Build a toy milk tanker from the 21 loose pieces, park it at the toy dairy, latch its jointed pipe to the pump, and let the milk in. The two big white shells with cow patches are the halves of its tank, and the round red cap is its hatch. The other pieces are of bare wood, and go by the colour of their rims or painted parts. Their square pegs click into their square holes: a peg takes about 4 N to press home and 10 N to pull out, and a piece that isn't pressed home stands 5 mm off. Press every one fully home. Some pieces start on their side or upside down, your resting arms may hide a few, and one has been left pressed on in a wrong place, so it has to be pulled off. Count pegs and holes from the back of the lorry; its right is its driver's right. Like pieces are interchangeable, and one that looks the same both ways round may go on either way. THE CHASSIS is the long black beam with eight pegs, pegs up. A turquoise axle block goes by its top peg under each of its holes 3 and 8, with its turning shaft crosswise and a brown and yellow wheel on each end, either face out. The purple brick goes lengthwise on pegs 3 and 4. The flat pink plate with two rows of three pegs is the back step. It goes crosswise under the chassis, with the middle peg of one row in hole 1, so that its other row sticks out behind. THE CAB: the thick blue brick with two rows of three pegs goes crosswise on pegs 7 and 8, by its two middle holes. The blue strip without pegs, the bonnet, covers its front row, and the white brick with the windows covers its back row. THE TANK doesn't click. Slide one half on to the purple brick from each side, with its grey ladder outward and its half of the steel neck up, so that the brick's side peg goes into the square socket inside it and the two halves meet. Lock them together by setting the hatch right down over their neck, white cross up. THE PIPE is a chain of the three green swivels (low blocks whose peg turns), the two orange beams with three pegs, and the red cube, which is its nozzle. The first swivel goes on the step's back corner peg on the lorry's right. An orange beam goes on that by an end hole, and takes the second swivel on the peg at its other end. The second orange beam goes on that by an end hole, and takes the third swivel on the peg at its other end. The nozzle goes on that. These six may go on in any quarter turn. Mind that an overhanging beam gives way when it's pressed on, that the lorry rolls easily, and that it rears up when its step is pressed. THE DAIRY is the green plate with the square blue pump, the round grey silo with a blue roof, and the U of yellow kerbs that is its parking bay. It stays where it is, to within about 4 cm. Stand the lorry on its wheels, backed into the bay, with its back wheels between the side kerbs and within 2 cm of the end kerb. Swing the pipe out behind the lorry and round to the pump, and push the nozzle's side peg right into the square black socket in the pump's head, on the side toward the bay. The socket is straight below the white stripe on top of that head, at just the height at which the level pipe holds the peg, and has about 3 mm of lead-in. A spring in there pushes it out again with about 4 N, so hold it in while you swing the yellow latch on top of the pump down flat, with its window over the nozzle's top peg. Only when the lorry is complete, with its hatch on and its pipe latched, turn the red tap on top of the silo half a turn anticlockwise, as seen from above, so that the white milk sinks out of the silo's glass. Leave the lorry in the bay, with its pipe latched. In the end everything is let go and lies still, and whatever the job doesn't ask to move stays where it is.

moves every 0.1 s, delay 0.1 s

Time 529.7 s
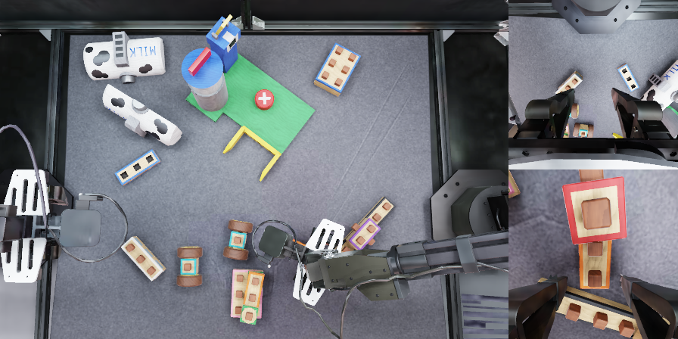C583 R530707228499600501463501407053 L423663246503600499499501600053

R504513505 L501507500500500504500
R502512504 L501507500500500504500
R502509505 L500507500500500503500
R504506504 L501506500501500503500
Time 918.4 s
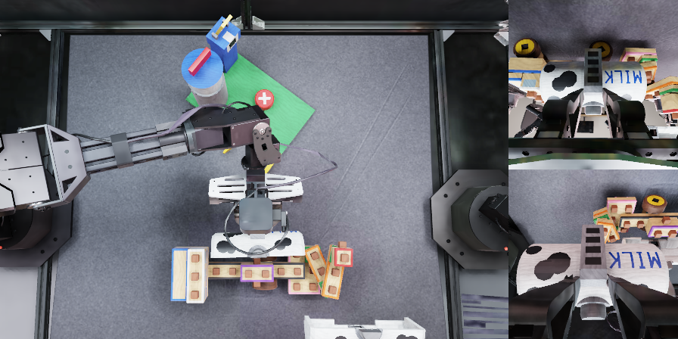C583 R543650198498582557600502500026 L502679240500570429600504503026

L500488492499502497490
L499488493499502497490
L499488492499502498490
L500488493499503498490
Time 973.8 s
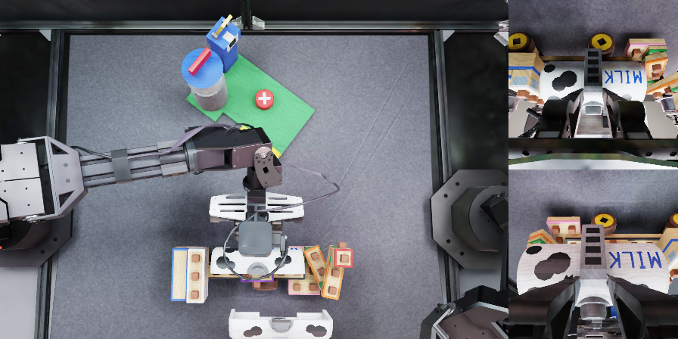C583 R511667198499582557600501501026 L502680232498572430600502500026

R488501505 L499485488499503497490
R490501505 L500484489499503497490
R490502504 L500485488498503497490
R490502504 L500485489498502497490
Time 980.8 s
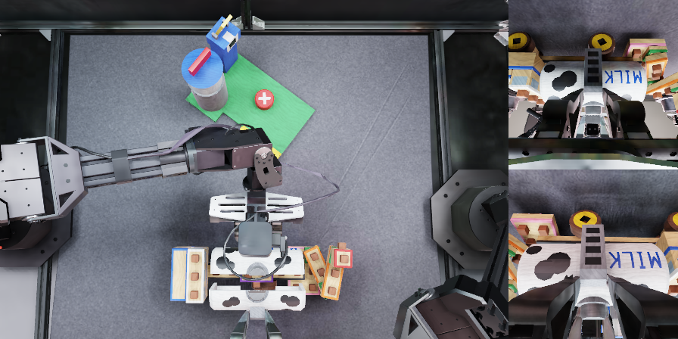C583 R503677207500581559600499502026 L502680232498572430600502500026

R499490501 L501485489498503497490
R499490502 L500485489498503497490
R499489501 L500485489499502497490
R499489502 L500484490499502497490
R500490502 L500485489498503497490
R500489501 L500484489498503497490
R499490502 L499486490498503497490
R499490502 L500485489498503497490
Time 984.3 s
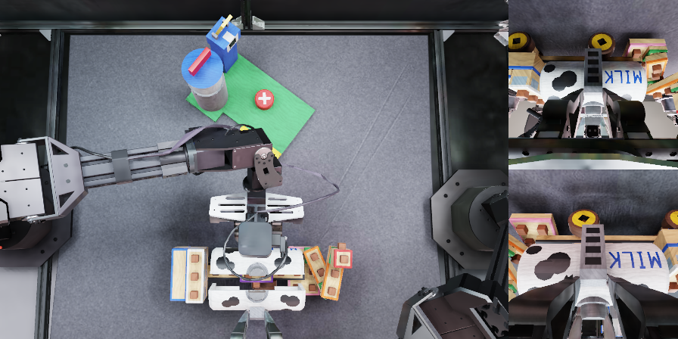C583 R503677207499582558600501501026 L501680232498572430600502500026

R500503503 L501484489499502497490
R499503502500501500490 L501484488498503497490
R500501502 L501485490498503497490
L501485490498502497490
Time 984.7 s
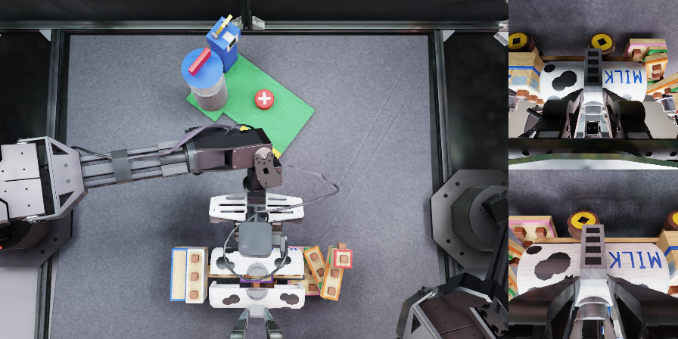C583 R503678207499581558600500500026 L501680232498571430600503500026

L501484490499502496490
L501485490499502497490
L500485490498502497490
L500485490498503497490
L500485490498503497490
L500484490498502497490
L501485491498502497490
L500485489499503497490
L501484489498503497490
L500484490498502497490
L500484490498503497490
L500485489498503497490
R499503501 L500485489498503497490
R499504500 L501484490499502496490
R499505501 L501484489498502497490
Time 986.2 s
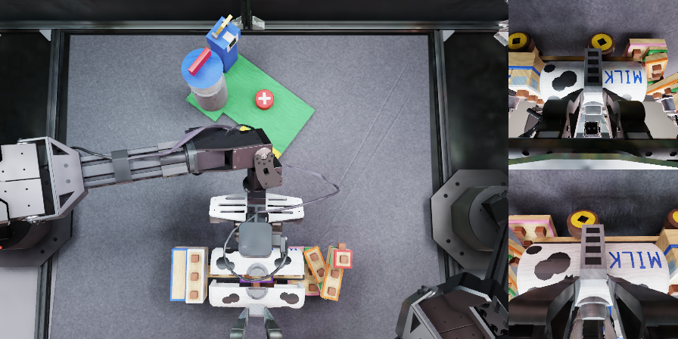C583 R503678208499582558600501500026 L502680232498572430600502500026

R500507501 L501484490498502497490
R500506502 L500484490498503497490
R502506501 L500484490498503497490
R502506502 L500484490498503497490
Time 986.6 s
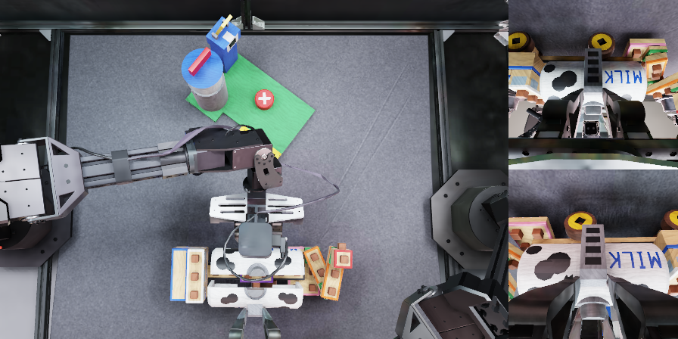C583 R502678208498582557600502500026 L502680232498572430600502500026

R502506500 L501484491498502497490
R502505501 L500484491499502497490
R502505501 L501484490498502497490
R502505501 L500484491498503496490
R502504501 L500485490498503497490
R502504502 L501483490498502497490
R502506502 L501484491498502497490
R502506502 L501483490498503496490
R502505502 L500484490498502497490
R501505501 L500484490498502497490
R502505500 L500485490498502497490
R503506501 L500485490498502497490
R503507502 L500484491498502497490
R503505502 L500484491498502497490
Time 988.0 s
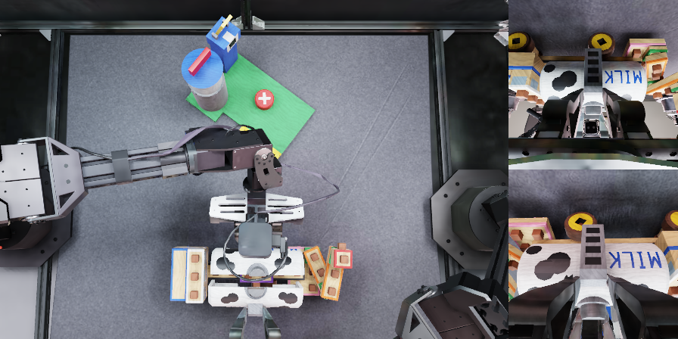C583 R502679208499582558600502500026 L502680232498572430600502499026

R502503502 L500484490498502497490
R501502501 L500485490498503497490
R502503502 L500485490498502497490
L501484490498502497490
R501502501 L501483490498502497490
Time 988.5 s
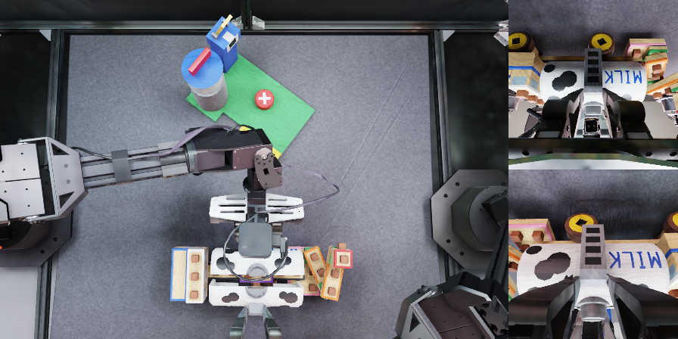C583 R503680208499582558600502500026 L502680232498572430600502499026

L500485490498502497490
R501501501 L500484490498502497490
R502501501 L500485490498502497490
R502502501 L500484490498502497490
R502501501 L500485490499502497490
R501501502 L501484490499502497490
L500485490498502497490
R501502501 L500484491498503497490
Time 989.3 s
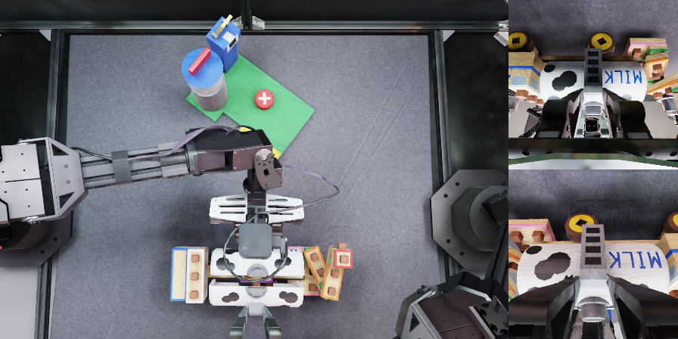C583 R503680208499582558600502500026 L502680232498572430600502499026

R502502501 L500484491498502497490
R502501500 L501484491498502497490
L500485491498502497490
L500485491499502497490
R501501502 L500484491498502497490
R502501503 L500484491498502497490
R503501504501500497490 L500484491498502497490
R502500504 L501484492498502497490
R501499506 L501484492498502497490
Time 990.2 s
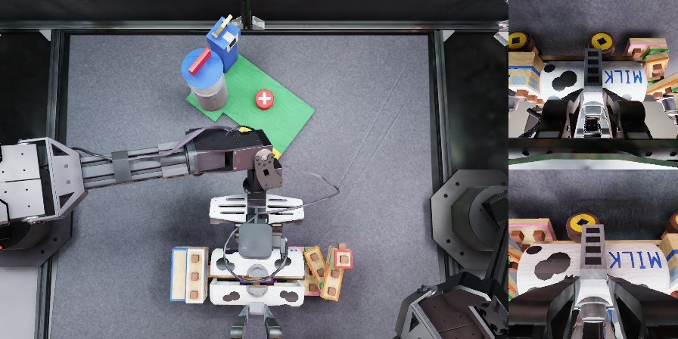C583 R503680208500581558600500499026 L502680232498572430600502499026

R500499503 L500484491498502497490
R500500503 L500483491498502497490
R501500503 L500485492499502497490
R501499504 L500485491498502497490
R501499503 L500484491498502497490
R501499503 L501484491498502497490
R501499503 L500484491498502497490
R501498503 L501485491498502497490
R501499503 L500484491499503497490
R501498503 L500484491498502497490
R500499503 L500484492498502497490
R501498502 L500484492499502497490
R500499503 L501483492498502497490
R501499502 L500485491498502497490
R501499503 L500483491498502497490
R501499503 L500484491498502497490
R501499502 L500483492498502497490
R501499502 L500484492498502497490
R501499503 L500485492499502497490
R500498502 L500484492499502497490
R501496503 L501480492498502496490
R501493504 L502477491498503495490
R500493505 L502476490498503494490
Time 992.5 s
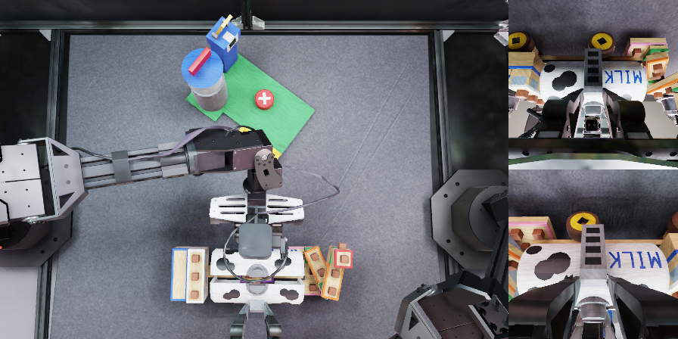C583 R503680209500581558600500500026 L502680232498572430600502499026

R500492507 L503476489498503494490
R500493507 L502475487498503494490
R500494509 L502477485498503495490
R500493511 L502476485498503495490
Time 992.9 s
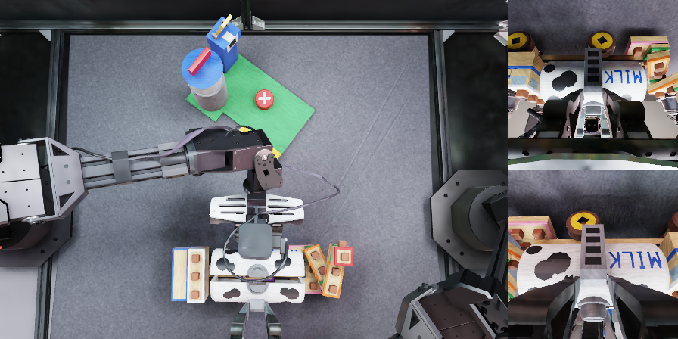C583 R503680210501581558600499500026 L502680232498572430600502499026

R500493510 L501475483498503495490
R500494512 L501477482498503495490
R499494513 L501475482498503495490
R498496512 L500477482498504496490
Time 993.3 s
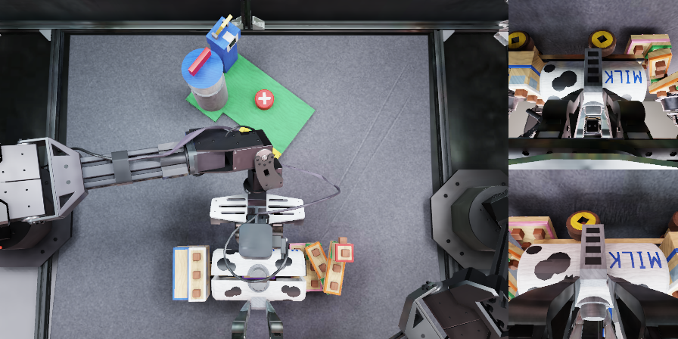C583 R504680210501582558600499501026 L502680232499572430600502500026

R498496511 L499478481498504496490
R498496512 L499478481498504496490
R497495511 L500478481498505495490
R498496510 L499478483498504495490
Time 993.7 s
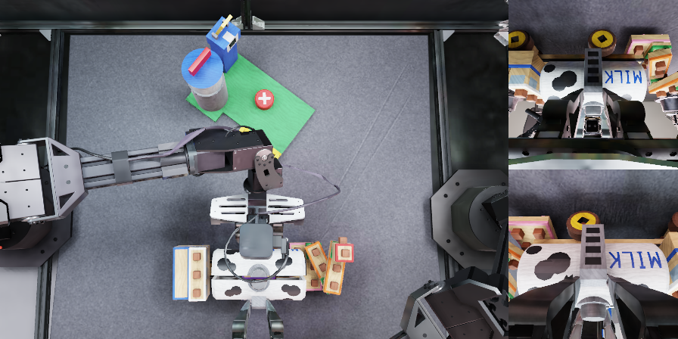C583 R504680211500582558600499501026 L502680232499572430600502500026

R498495511 L500478481498504495490
R497495512 L500478482498504495490
R498495511 L500477482498504495490
R498494511 L500477483498504495490
R497495511 L499477481498504495490
R497495512502503500490 L499477481498505495490
R497494511 L499478482498504495490
R497495511 L500477482498504495490
R498496510 L499477482498504496490
R497496509 L499477483498504496490
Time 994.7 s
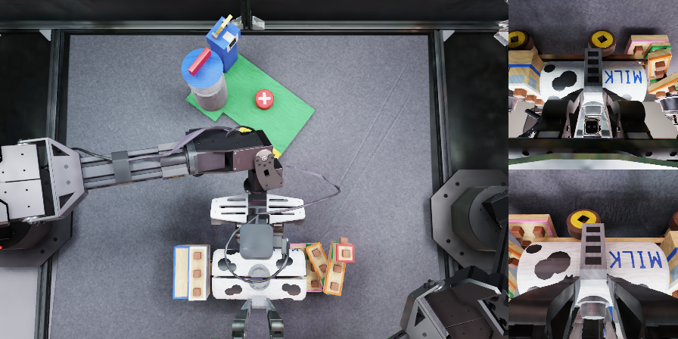C583 R504680211501582558600499500026 L502680232499572430600502500026

R497496510 L499477482498505495490
R496496509 L499477483498505495490
R497497509 L499477482498505496490
R497497509 L500478483498504496490
R498497509 L499477482498504496490
R497497509 L499478483498504496490
R497497509 L499477482498504495490
R497497509 L499477482498505496490
R498497510 L499477482498505496490
R497497509 L499478480498505496490
R498498508 L499478482498504495490
R498496508 L498479481498504496490
R497497509 L498479480497504496490
R497498509 L499478481498504496490
R498497508 L499478482498504496490
R498497508 L499478482497504496490
R497496509 L499478482497504496490
R497498508 L499478481497504496490
R497497508 L499478482497504496490
R497497508 L498478482497504496490
R497497508 L499478482497504496490
R497497508 L499478480497505496490
R497497509 L499478482498504496490
R498497508 L498479481497504496490
R498498508 L499479482498504496490
R497497509 L499478482498504496490
R498498508 L499479482498504496490
R500500500500500500490 L500500500500500500490
R500500500
L499498497
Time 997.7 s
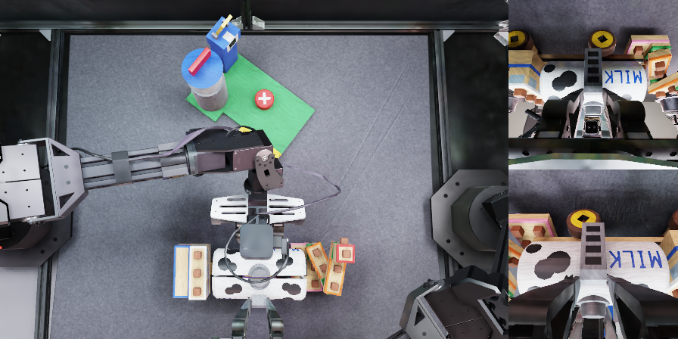C583 R504679211501582558600498500026 L502680232499572431600502500026

L499496497
L498497496
R500499501502499502490 L499494495
R501499500504498502490 L499490492499502498490
R501499500505498503490 L499489491500503498490
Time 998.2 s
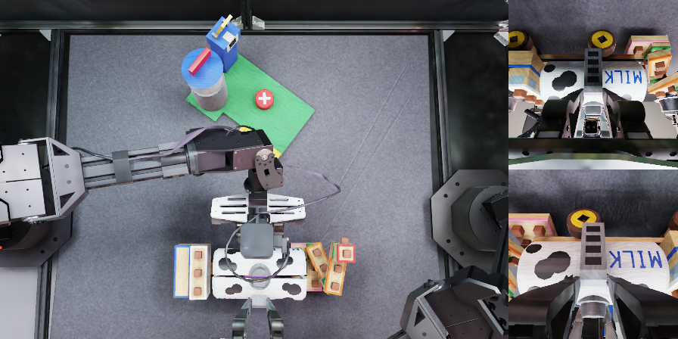C583 R504680211501581559600499501026 L502680232499572430600502500026

R501498501503499503490 L500489492500502498490
R501498502 L499489492500502498490
R500498505 L500489493
R500499506 L499490493
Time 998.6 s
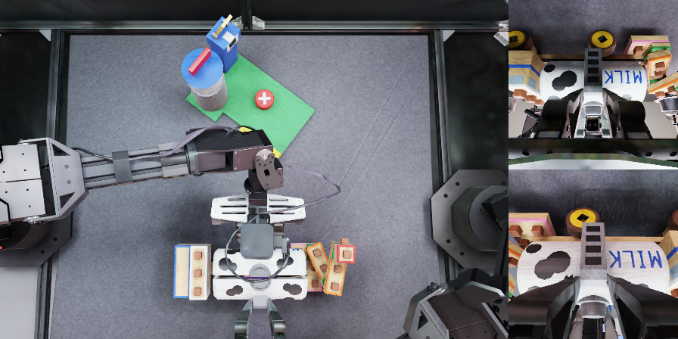C583 R505680211498580561600500502026 L503680232499572430600502501026

R500498505 L499489493
R500497504 L498489493
R500498501 L499489493
R500498502 L498489492500502498490
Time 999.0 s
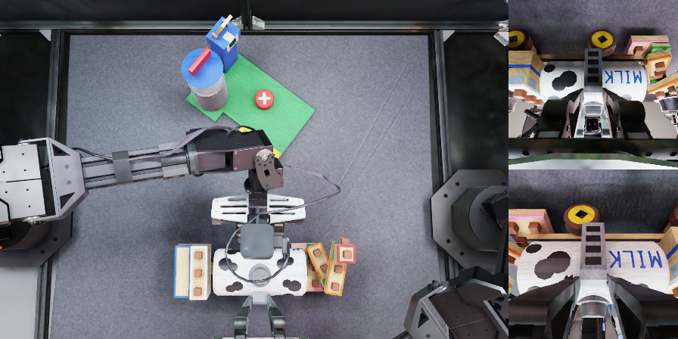C583 R504680212499579561600501502026 L503680232499572430600501501026

L498489493500502498490
L499490493
R500498501 L499489493
R501498501 L499489492500503498490
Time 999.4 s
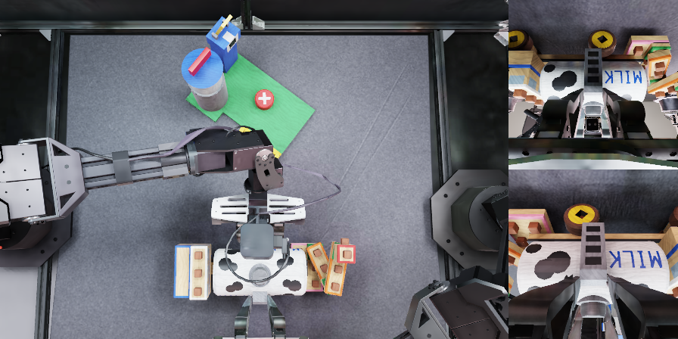C583 R504680213498579561600501502026 L503680232499572430600501501026

L499489492500502498490
R500498500 L499488493500502498490
L499490493500502498490
R500498502 L499489492500502498490
L499489492500502498490
R499498501 L498489492
L499489493499502498490
L499489493500503498490
L499490493
R500497501 L498490492
L499490493
R499498501 L499489492
L498490492
L499489493
R500498501 L499489493
R500498501 L499489492
L499488492500502498490
R500498501 L499490493
L500490493
L499490493
L499491493
L499490494
R500498501 L500490494
L499490493
R500499503 L499490492500502498490
R500499505 L499490490
R500500506 L499490490499503498490
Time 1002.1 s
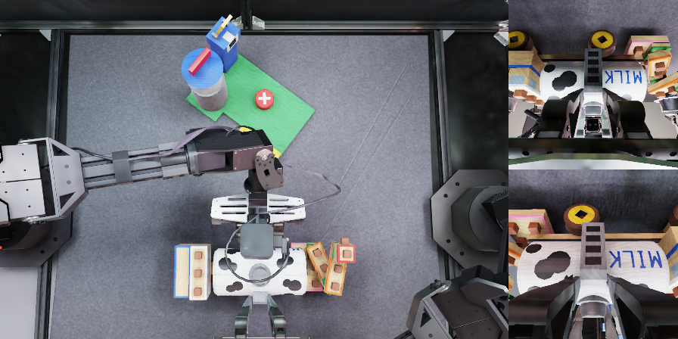C583 R505680213498579561600501502026 L503680232499572431600501501026

R500500508 L498490487499503498490
R499500508 L498490488499503498490
R498500507 L499491487499503498490
R499501505 L499491489499503498490
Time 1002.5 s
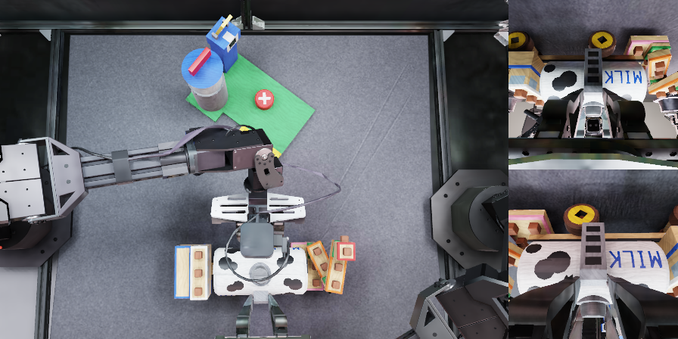C583 R505680213497580560600502503026 L503680232500572431600501501026

R499501504 L499491490499503498490
R499501503 L498491490
R499501503 L499491490
R498501504 L499490490
R499501504 L499490490499502498490
R499501504 L499491490499502498490
R498501505 L499490490499502498490
R499501505 L499491490499502498490
R498501504 L499490489499502498490
R498500504 L498491491
R499501504 L499490490499502498490
R498500505 L499491490
R498501503 L499491490500503499490
R499501503 L499490490499503498490
R499501503 L499490489499503498490
R498501503 L499491489499502498490
R499501504 L499491490499502498490
R499503502 L499492492
R499505502 L500492492
R499505502501500499516 L499493492499502499517
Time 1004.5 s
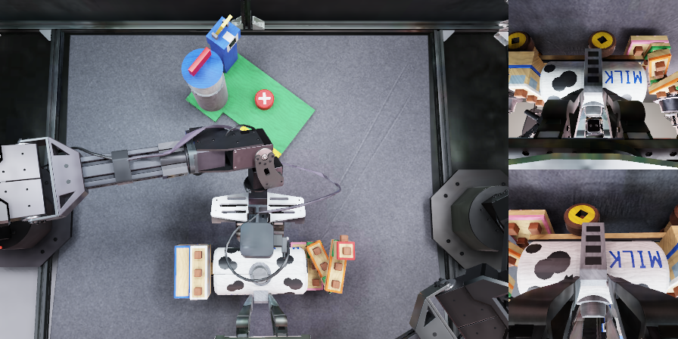C583 R505680213497580561600502502026 L503680232499572431600502501026

R498503502501501499516 L500492492499502498517
R499504501501500499514 L500491492499502498514
R498505497 L501493496
R499507495 L501493497
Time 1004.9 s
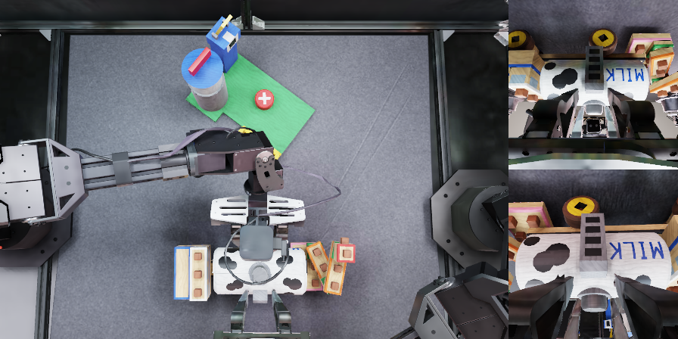C583 R505679215498579562600502501041 L502680231498572431600502499041

R500508494 L501493497
R500508493 L501493497
R500508493 L501493497
R500508494 L501493497
R500509495 L501493497
R500508494 L501493497
R500503489 L501488502
R500499486 L501484506
R501496482 L502481510
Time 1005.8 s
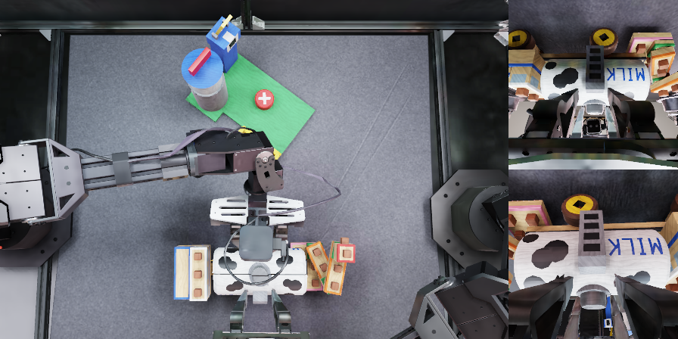C583 R504677215498579562600503500041 L502679231497572430600502498041

R500497481 L503480514
R501499478500497498500 L503480516
R501502476500497497500 L503480516
R502508480500497497500 L503485512
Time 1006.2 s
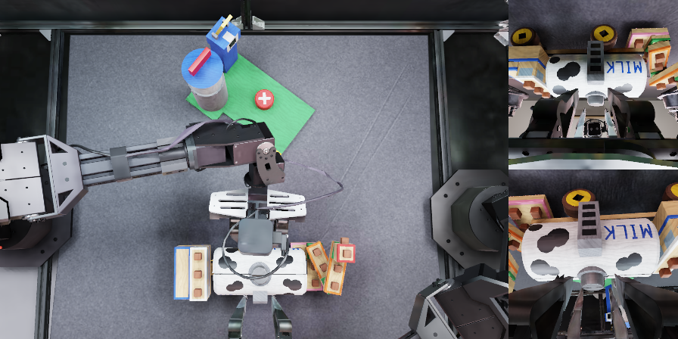C583 R504671213498579561600504498041 L502675234497571430600502497041

R501511484500497497500 L503489507
R500513487500496497500 L503491504
R501515488500496497500 L503493504
R501515486500496498500 L502493504
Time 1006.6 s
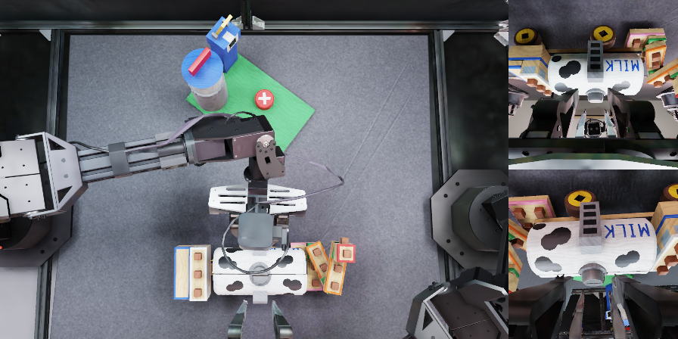C583 R504670212498579561600503498041 L502674235497571430600502498041

R501514487500497498500 L503493504
R501514487500497497500 L503493504
R502515487500497497500 L503493504
R502515487500496497500 L502494504
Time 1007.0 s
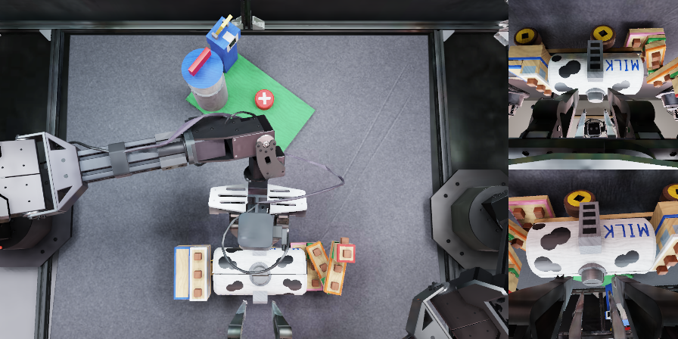C583 R504670212498579561600503498041 L502673235497572430600502497041

R501514487500496498500 L502494504
R501515487500496498500 L502493503
R502515488500497497500 L502493503
R502514487500497497500 L503493504
R502515487500496497500 L502494504
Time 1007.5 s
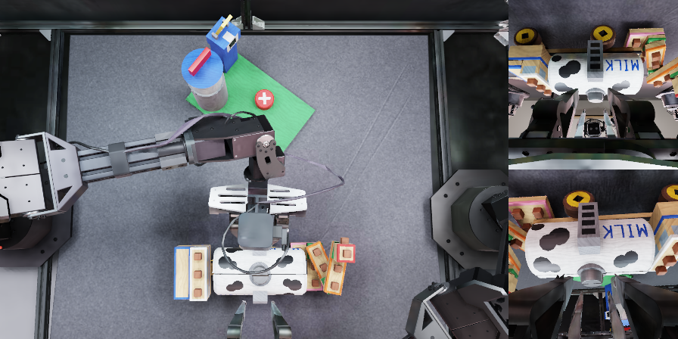C583 R504670212498579561600504498041 L502673235497572430600502497041

R502514487500496497500 L502494503
R502515487500497497500 L502493504
R502515488500497497500 L503493505
R502514487500496497500 L502494503
R502515487500496497500 L502493503
R502513488500497498500 L502494504
R501514488500497498500 L503493504
R502515487500497497500 L502494503
R502515487500496497500 L503493504
R501516487500496497500 L502493504
R501515488500497498500 L502494503
R502515487500496497500 L503492504
R502514487500496497500 L503492503
R501515488500497497500 L502493503
R502515487500496497500 L503492504
R501515487500496498500 L502493504
R502515488500497497500 L502493504
R502514488500497497500 L503494503
R503515487500496497500 L502494503
